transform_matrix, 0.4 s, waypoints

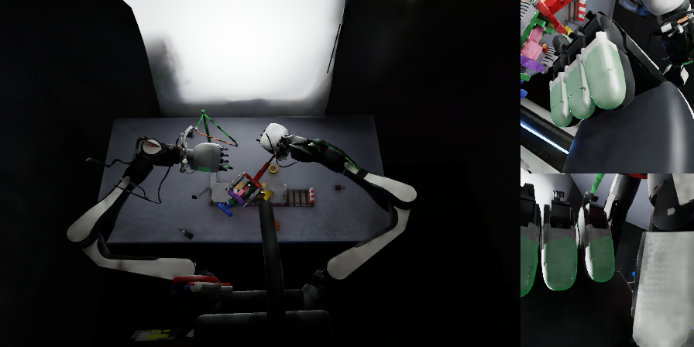R 479 -63 170, -23 24 -94, -69 -72 -2, 11, tips 31 84 66, 35 49 73, 15 70 -3, 30 67 -19, 44 66 -31. L 404 158 230, 34 -15 -93, -7 -99 13, 84, tips 2 -131 86, 3 -22 91, 16 -80 19, 36 -79 13, 54 -79 7. Camera -132 25 1203, 46 -3 -89, -1 -100 2
right matrix: 0.686 -0.692 -0.226 0.479 -0.648 -0.722 0.242 -0.063 -0.331 -0.020 -0.944 0.170; gripper: 0.011; thumb: 0.031 0.084 0.066; index: 0.035 0.049 0.073; middle: 0.015 0.070 -0.003; ring: 0.030 0.067 -0.019; little: 0.044 0.066 -0.031
left matrix: 0.939 -0.067 0.337 0.404 -0.018 -0.989 -0.148 0.158 0.343 0.133 -0.930 0.230; gripper: 0.084; thumb: 0.002 -0.131 0.086; index: 0.003 -0.022 0.091; middle: 0.016 -0.080 0.019; ring: 0.036 -0.079 0.013; little: 0.054 -0.079 0.007

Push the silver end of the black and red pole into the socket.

right matrix: 0.432 -0.860 -0.271 0.455 -0.702 -0.509 0.498 -0.102 -0.567 -0.025 -0.823 0.135; gripper: 0.000
left gripper: 0.089
